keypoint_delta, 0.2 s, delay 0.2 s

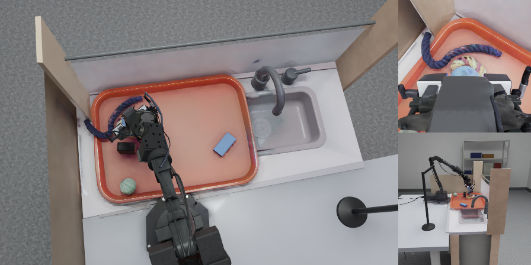R -117 779 242, -37 85 38, 73 1 68, 36. Camera 947, 5 96 27, 100 -5 0

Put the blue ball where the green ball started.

R470535533496469549442468501
